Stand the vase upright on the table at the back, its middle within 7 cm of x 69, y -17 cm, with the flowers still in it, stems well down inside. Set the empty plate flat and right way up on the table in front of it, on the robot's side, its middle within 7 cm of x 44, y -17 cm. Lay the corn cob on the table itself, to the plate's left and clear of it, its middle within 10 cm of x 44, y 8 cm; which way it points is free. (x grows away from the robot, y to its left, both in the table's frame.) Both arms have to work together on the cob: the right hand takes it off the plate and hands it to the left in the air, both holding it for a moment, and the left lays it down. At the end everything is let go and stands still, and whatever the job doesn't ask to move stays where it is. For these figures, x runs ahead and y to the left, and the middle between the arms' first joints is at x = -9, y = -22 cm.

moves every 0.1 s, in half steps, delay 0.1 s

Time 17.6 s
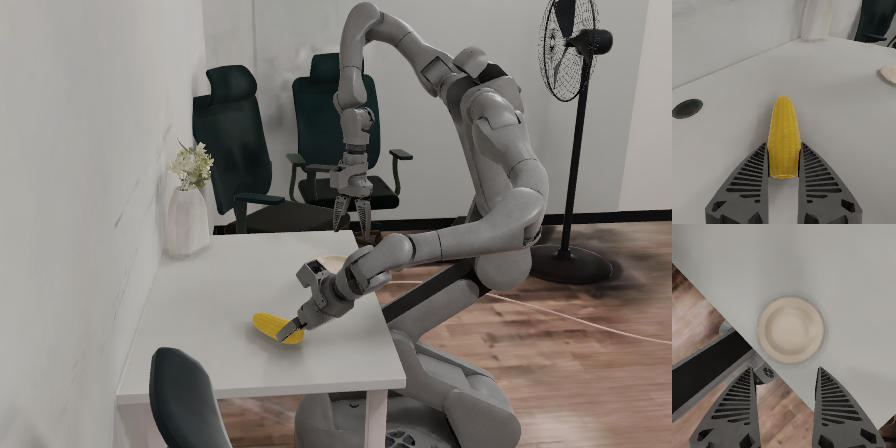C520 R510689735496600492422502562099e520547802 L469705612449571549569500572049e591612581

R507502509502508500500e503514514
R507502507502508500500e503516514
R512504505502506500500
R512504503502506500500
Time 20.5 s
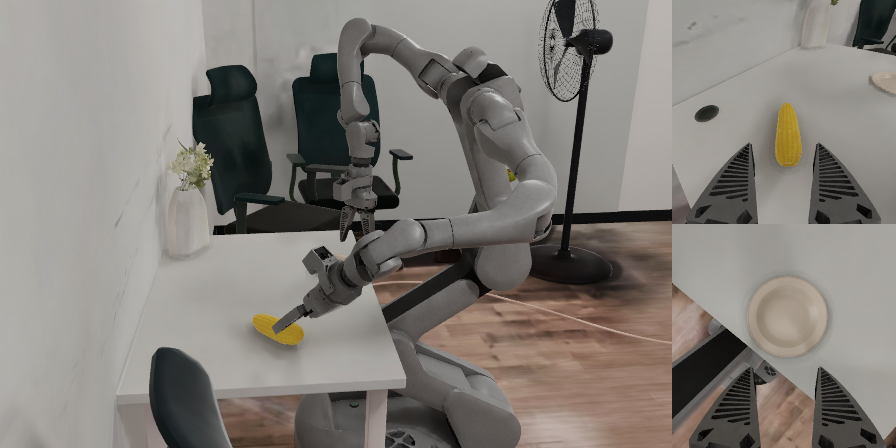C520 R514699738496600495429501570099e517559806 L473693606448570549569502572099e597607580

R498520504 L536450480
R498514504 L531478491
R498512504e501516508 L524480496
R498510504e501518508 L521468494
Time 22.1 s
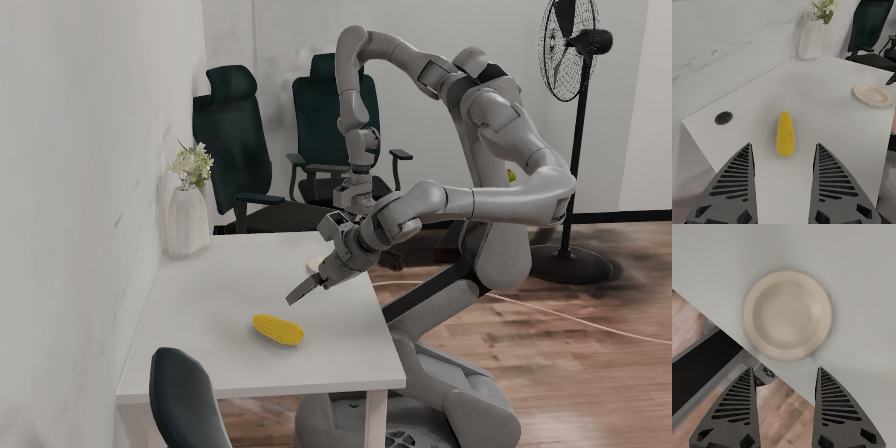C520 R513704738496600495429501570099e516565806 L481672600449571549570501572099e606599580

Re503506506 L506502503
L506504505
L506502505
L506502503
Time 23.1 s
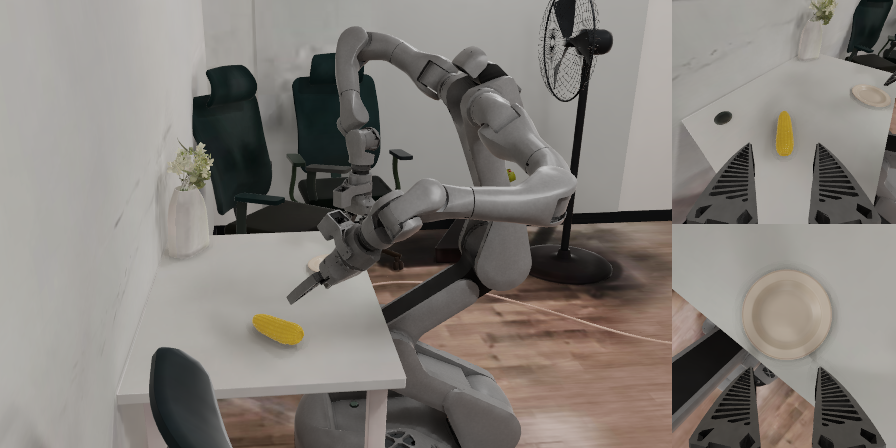C520 R513705739496600495429500570099e516566806 L481672600449571549570500572099e606599580

R493516493
R491520489
R488516485
R486510480498498500500
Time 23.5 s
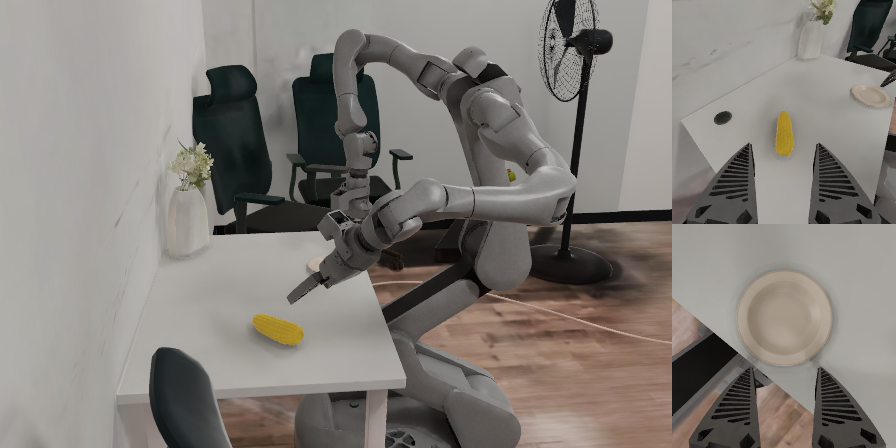C520 R511707738495600496428500570099e514567805 L481672600449571549570500572099e606599580

R484506476
R481504474
R473502465
R466502458
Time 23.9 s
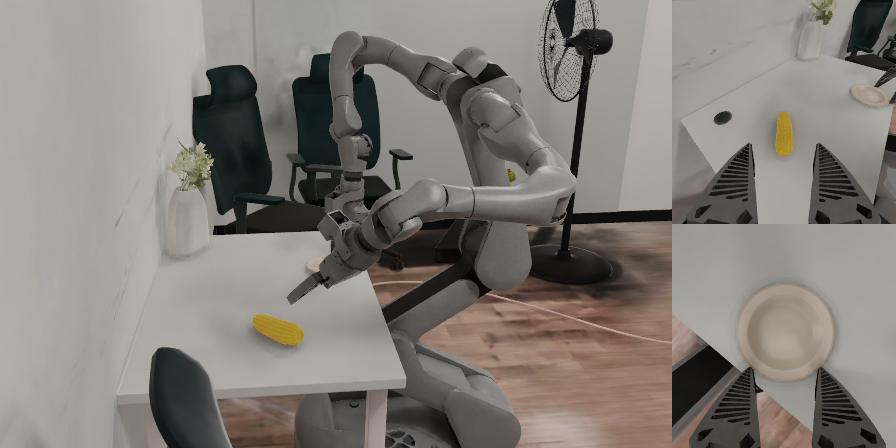C520 R506708732495600495428500569099e511568800 L481672600449571549570500572099e606599580

R461502452
R457502449
R470504463e481518466
R470504463e483522468
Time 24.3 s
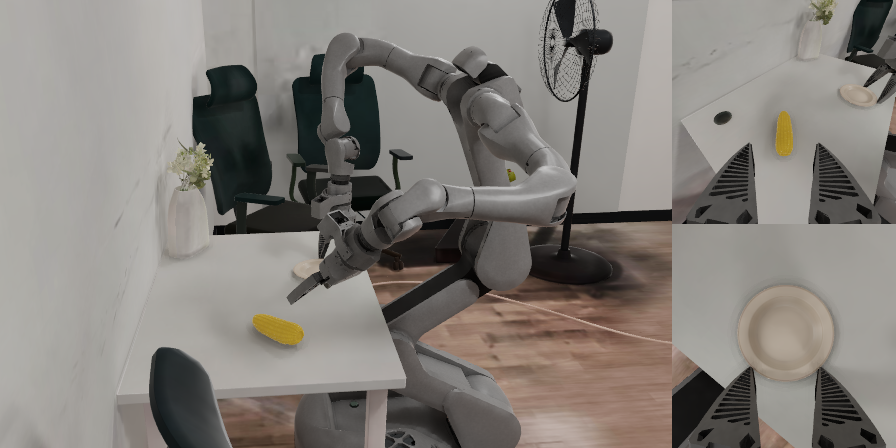C520 R497708724495600494428500570099e506569792 L481672600450571549570500572099e606599580

R464504456
R470504463
R472504461
R463502452
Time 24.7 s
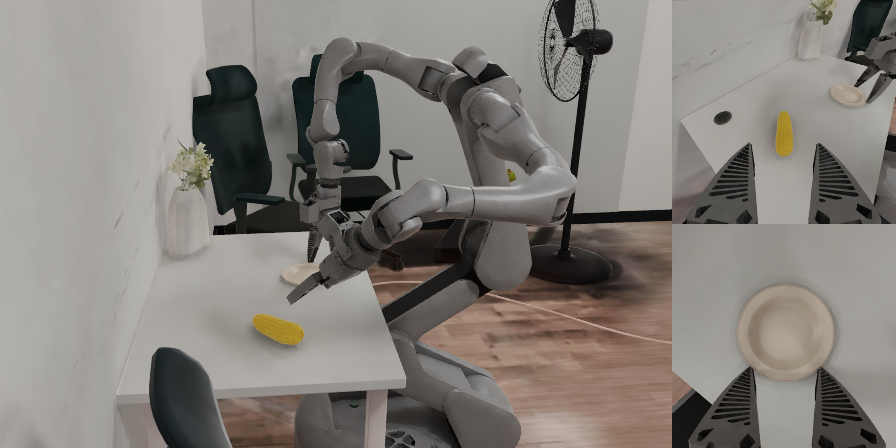C520 R488708715495600495428500569099e503573784 L481672600450571549570500572099e606599580

R468502459
R470504459
R463502450
R470502457
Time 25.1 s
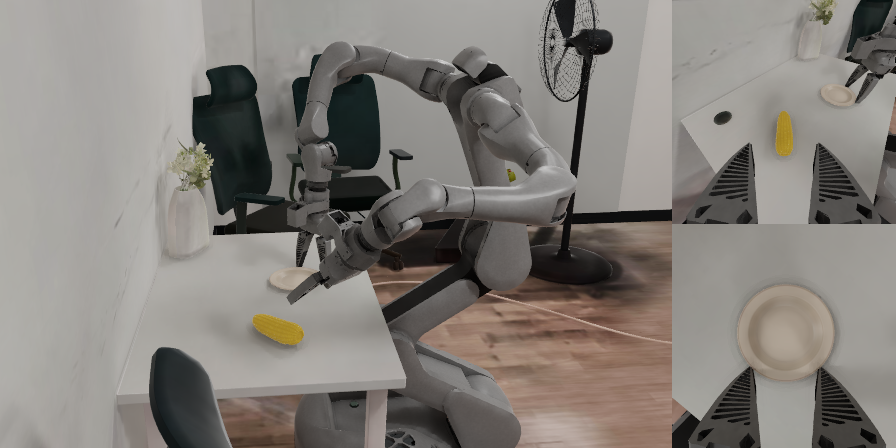C520 R481708708495600495428500569099e501575777 L481672600450571549570500572099e606599580

R476504461e494528463
R476502461e496530465
R477506467
R481504474
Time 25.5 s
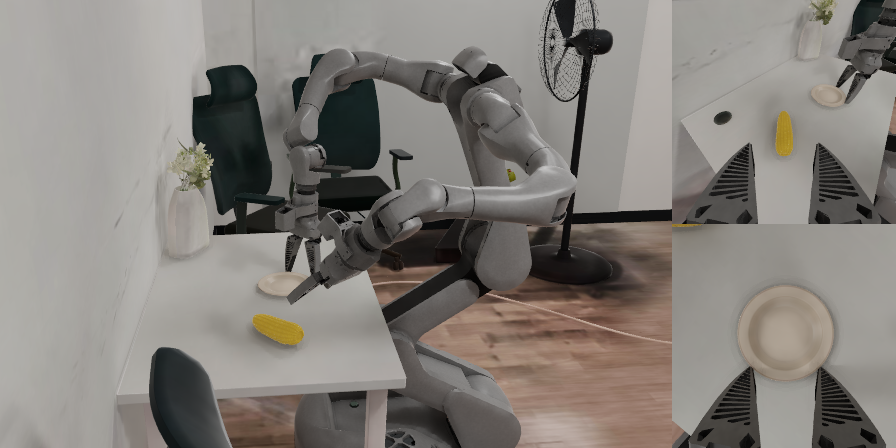C520 R473708699495600495428500570099e499579768 L481672600450571549570500572099e606599580

R486502476
R490502479
R492502481
R493502485
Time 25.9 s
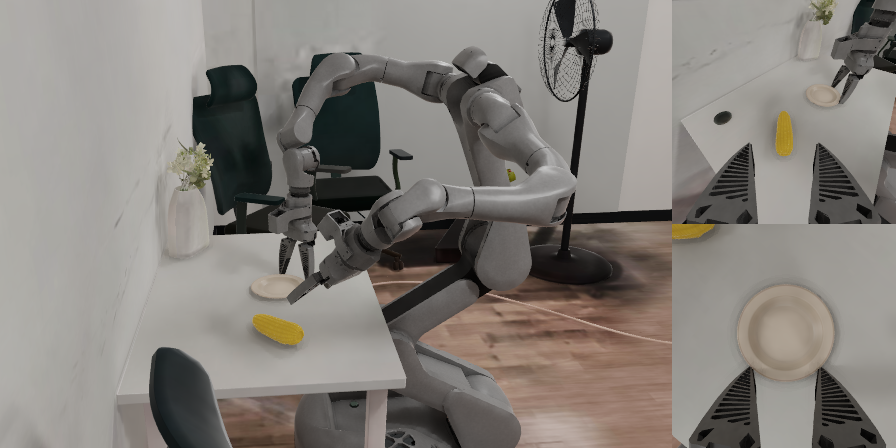C520 R469708695495600495428500570099e499582763 L481672600450571549570500572099e606599580

R495502487
R497500486
R497500486
R499500490
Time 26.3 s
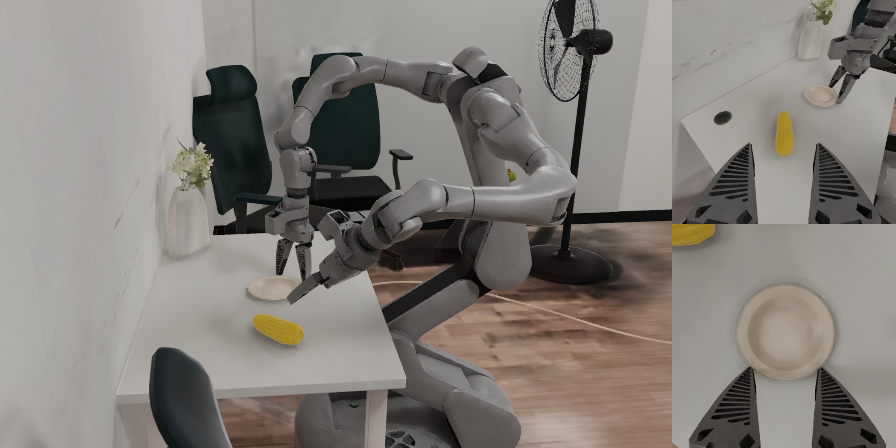C520 R467708693495600495428500570099e499583760 L481672600450571549570500572099e606599580

R501502492
R501502492
R503500492
R505500494
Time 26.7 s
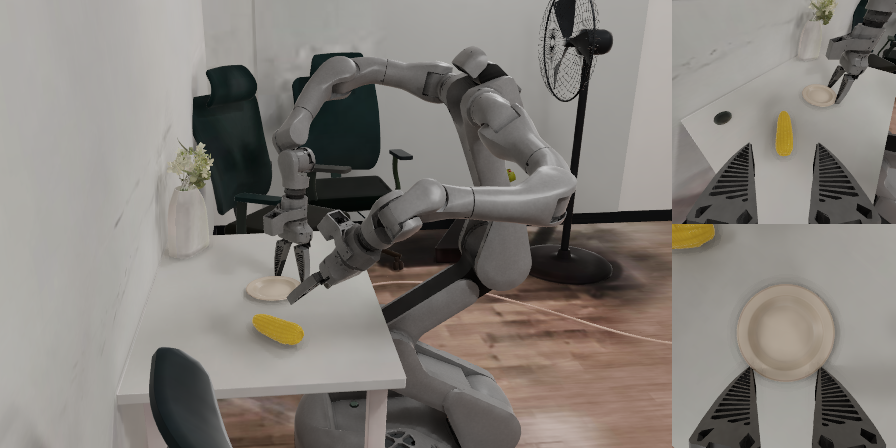C520 R467708693495600495428500570099e499583759 L481672600450571549570500572099e606599580

R505500494
R505500494
R504500496
R504500496
R502500498
